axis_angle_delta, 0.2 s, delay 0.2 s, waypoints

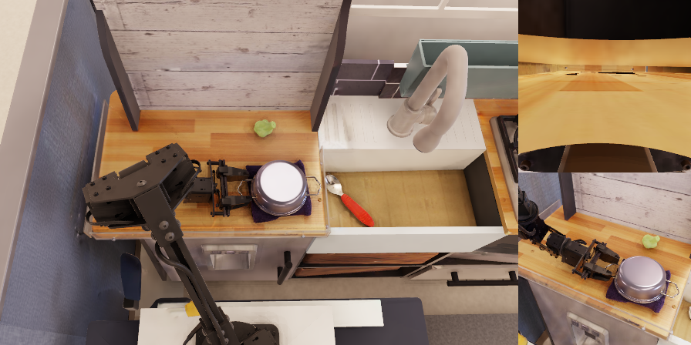R 264 -10 170, 9 -96 -25, 100 10 -2, 35. Camera 0 -3 838, 40 -5 -91, -2 -100 5

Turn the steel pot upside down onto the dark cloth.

position: 0.0 0.3 -0.2; rotation: 0.06 -0.98 0.19 0.5; gripper: 0.0
